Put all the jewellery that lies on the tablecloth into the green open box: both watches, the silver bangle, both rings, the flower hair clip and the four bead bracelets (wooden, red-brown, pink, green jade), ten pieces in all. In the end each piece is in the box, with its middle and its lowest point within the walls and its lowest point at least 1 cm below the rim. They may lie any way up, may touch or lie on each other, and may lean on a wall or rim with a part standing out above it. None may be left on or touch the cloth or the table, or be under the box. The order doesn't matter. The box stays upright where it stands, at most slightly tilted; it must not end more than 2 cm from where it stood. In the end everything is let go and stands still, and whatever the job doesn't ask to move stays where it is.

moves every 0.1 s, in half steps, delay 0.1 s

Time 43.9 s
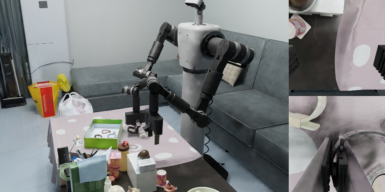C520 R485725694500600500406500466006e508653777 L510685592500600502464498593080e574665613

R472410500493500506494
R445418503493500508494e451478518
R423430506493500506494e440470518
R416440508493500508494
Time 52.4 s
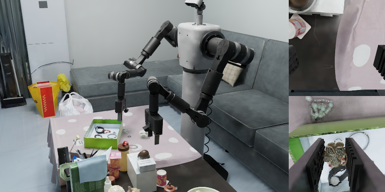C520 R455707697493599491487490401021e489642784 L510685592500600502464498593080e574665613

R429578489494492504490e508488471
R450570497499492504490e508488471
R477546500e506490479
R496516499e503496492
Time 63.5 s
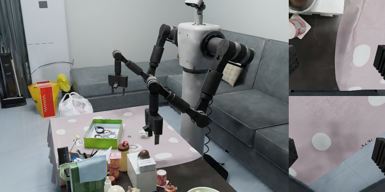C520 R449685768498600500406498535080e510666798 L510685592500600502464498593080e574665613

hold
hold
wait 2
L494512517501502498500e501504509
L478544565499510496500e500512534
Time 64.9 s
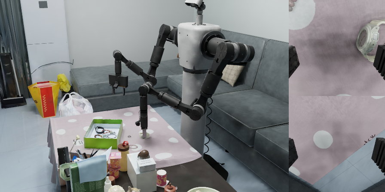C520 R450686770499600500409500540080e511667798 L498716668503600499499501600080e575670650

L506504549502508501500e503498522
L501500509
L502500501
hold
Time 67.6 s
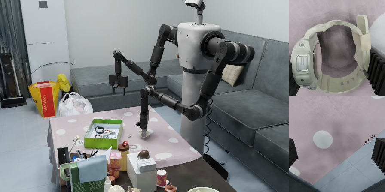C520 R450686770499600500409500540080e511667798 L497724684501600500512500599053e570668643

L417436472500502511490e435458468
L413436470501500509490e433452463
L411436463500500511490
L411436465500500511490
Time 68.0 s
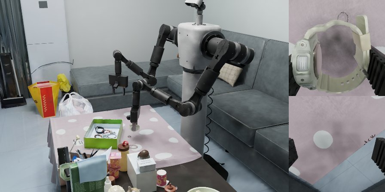C520 R450686770499600500409500540080e511667798 L482712680495600502513499599053e560661639

L416438469501500509490
L414438468500500511490e439438463
L421442471500502511490e443438458
L428444465498502510490
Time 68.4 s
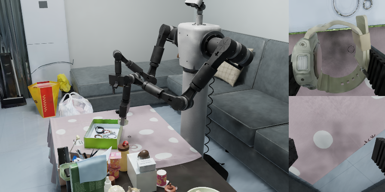C520 R450686770499600500409500540080e511667798 L462699673487599504514498599053e547650634

L460468481498500506490
L488490493
L498498499
hold
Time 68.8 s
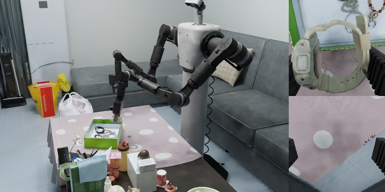C520 R450686770499600500409500540080e511667798 L454693669483599502514500599053e542644631

hold
L492512499501500503490e501502503
L470542495502498505490e501502509
L451574488502498505490e498500516
L447596483502500507490e497498520
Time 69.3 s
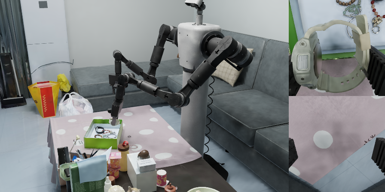C520 R450686770499600500409500540080e511667798 L449699668480598503514499599053e542644632

L452600480501502509490e499500521
L469588480e498498518
L488560487499500502490e497498514
L495522496e501502504
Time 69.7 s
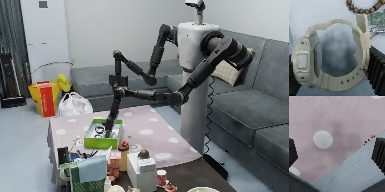C520 R450686770499600500409500540080e511667798 L441718664475597504515499599053e542644636

hold
hold
hold
hold
L500500500500500500514
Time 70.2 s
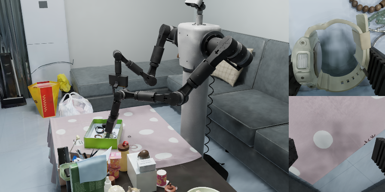C520 R450686770499600500409500540080e511667798 L441720664475597504515500599053e542644636

L500500500500500500513
hold
hold
hold
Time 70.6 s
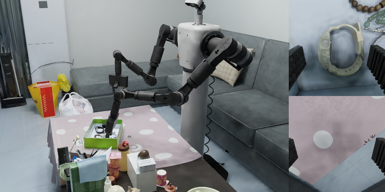C520 R450686770499600500409500540080e511667798 L441720664475597504515500599066e542644636

hold
L502480501
L503462499
L512442507499502496500
L524428515499502491500e485478471
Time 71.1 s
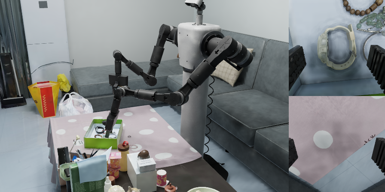C520 R450686770499600500409500540080e511667798 L442715665476597504516499599066e542644636

L538430525499500491470e488482468
L548436520495502492470
L548448526497502490487
L541456528499502491500
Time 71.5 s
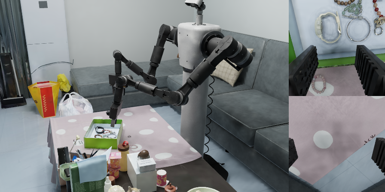C520 R450686770499600500409500540080e511667798 L450700670483599503516500599039e540641632

L522474516e496494492
L502492505e496494488
hold
hold
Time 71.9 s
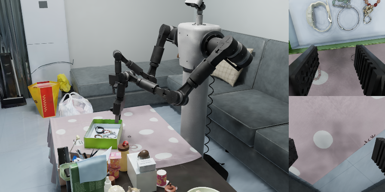C520 R450686770499600500409500540080e511667798 L455696673487599503517499598038e540642632

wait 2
L523538513499498496500e514520514
L575616545497500484500e545558546
L623668571496502475500e567580572
L612636567499502478500e561564561
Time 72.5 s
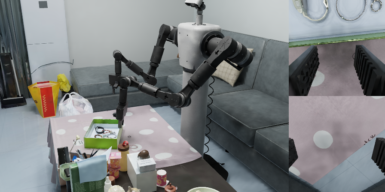C520 R450686770499600500409500540080e511667798 L460706674491600500516501599038e543646635

L555560535502500490500e529528530
L516512510
hold
hold
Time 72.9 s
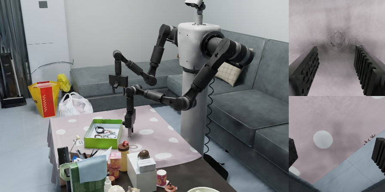C520 R450686770499600500409500540080e511667798 L475724683501600500517500599038e551654643

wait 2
L497510503e500500511
L497530508e505504527
L500534511e508504531
L504518508e504502518
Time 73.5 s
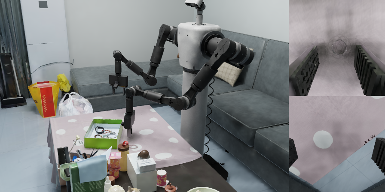C520 R450686770499600500409500540080e511667798 L474726684499600500517500599038e552655645

L503504503
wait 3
L500502500
L500504500
L500504500e488490485
L500504500498502499500e486488480
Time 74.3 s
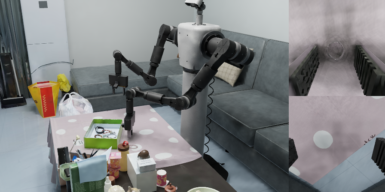C520 R450686770499600500409500540080e511667798 L475728685500600501517499599038e552655647

L500500500500500500500
L500500500500500500500
hold
hold
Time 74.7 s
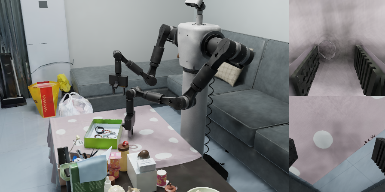C520 R450686770499600500409500540080e511667798 L475729686501600501517499599037e551654645

L500498500
L500496500
L498498499500500500469
L500500500500500500469
L500500500500500500486
hold
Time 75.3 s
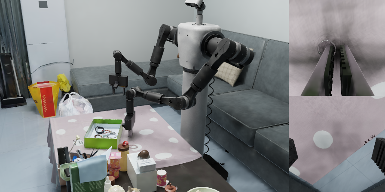C520 R450686770499600500409500540080e511667798 L475729686501600501517499599006e551654645

hold
hold
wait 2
L500476500
L500452500
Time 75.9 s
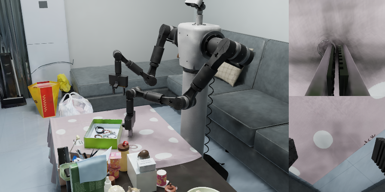C520 R450686770499600500409500540080e511667798 L475728686501600501517499599004e551654645

L477430498502500507500
L455416494502500511500e474476471
L441416491503502514500e464464470
L429420485503502516500
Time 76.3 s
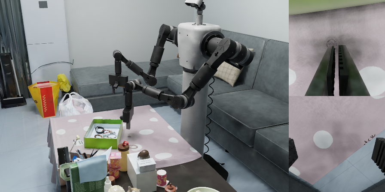C520 R450686770499600500409500540080e511667798 L470713686496600502517498598004e548651642

L435428485503500514500
L442434489503500514500
L468464495501500509500
L491490497e490488488
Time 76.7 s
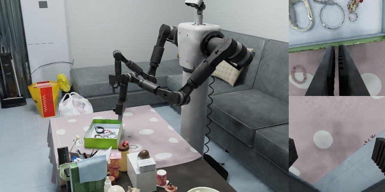C520 R450686770499600500409500540080e511667798 L457699683486599504518498598004e542644639

Le493492489
L499500496
hold
hold
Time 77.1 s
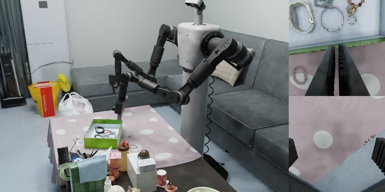C520 R450686770499600500409500540080e511667798 L457699683486599505518498598004e541643638

hold
hold
L500500500500500500530
L500500500500500500530
L500500500500500500514
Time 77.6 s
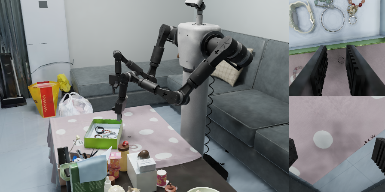C520 R450686770499600500409500540080e511667798 L457699683486599505518498598027e541643638

hold
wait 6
L533558502497500490500e519524513
L606662507493498474500e560568539
L631680514494498470500e575578547
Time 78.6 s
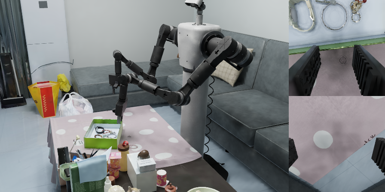C520 R450686770499600500409500540080e511667798 L461707682489599502517500598034e543646639

L578594514500500483500e542542526
L523524508
hold
hold
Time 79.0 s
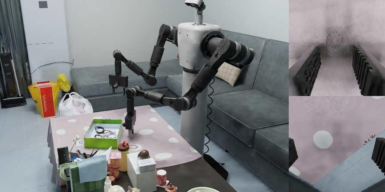C520 R450686770499600500409500540080e511667798 L476726684501600500517499598034e552655644

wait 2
L500502500
L498502499
L499504497
L501506498
L500506500498498499500e491494488
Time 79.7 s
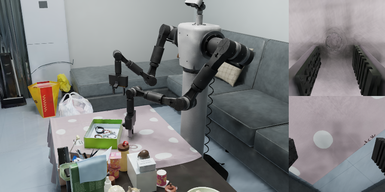C520 R450686770499600500409500540080e511667798 L476727684501600501517499598034e552655644

L498506499e490492488
L497502497
L499502497
L499504497
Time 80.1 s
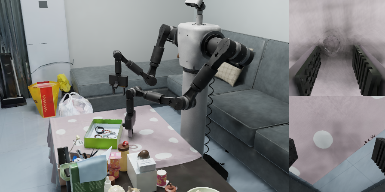C520 R450686770499600500409500540080e511667798 L475727685501600501517499599034e551654643

L500506500
L500506500
L500506500
L500504500
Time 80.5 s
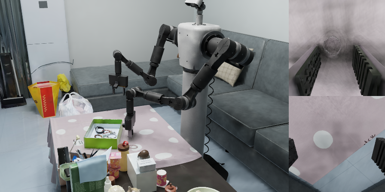C520 R450686770499600500409500540080e511667798 L475728684501600501516499599034e551654643

L501504498
L499506497
L500506500
L500506500
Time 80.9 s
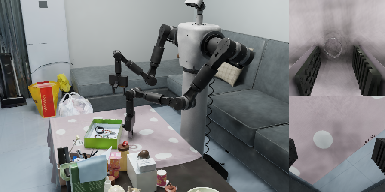C520 R450686770499600500409500540080e511667798 L475729684501600500516499599034e551654643

L500506500
L500506500
L500506500
L500500500
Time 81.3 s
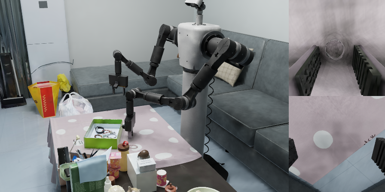C520 R450686770499600500409500540080e511667798 L475730684501600500516500599034e551654643

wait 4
L500498500
L500498500500500500473
L500500500500500500473
L500500500500500500489
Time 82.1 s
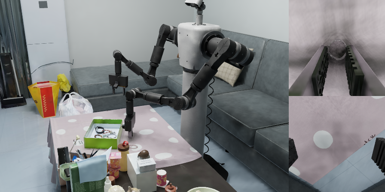C520 R450686770499600500409500540080e511667798 L475730684501600500516500599018e550654643

L500500500500500500490
L500500500500500500490
L500476500
L500452500
L474430497504502508490
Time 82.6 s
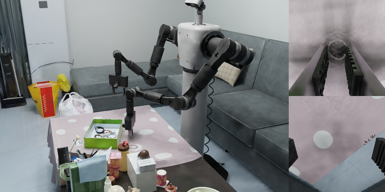C520 R450686770499600500409500540080e511667798 L475727684501600500517500599018e550653643

L449418494503502514490
L431420490503500514490
L423426489503500514490
L428432488503500516490e461454479
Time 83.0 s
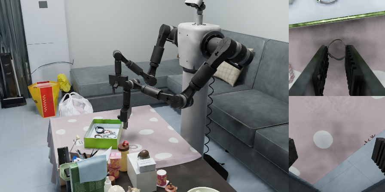C520 R450686770499600500409500540080e511667798 L465711682493600502518499598018e546649640

L433440490503500514490e465458474
L463466491501500509490
L489488494
hold
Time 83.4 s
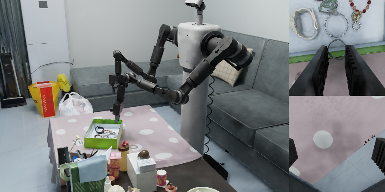C520 R450686770499600500409500540080e511667798 L453700682484599505518498598018e540642637

hold
hold
L492512499e498498506
L471542498502500505490e502502513
L456572499503500510490e507510522
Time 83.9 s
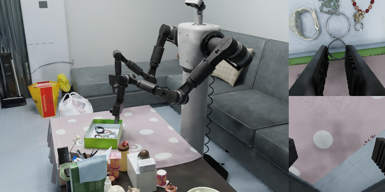C520 R450686770499600500409500540080e511667798 L452703681483598505518499598018e540642637

L457590495502500511490e509512527
L469584497503502510490e511512523
L489560496501502504490e507508515
L498522499e504504508
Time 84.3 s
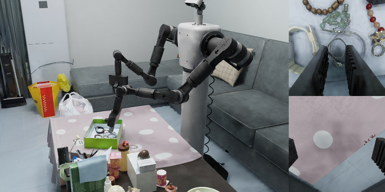C520 R450686770499600500409500540080e511667798 L443719679475597506519499598018e541644642

L501504503
hold
hold
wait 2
L500500500502500501514
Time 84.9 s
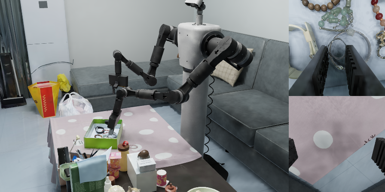C520 R450686770499600500409500540080e511667798 L443721679475597506519499598018e542644643

L500500500500500500513
hold
hold
hold
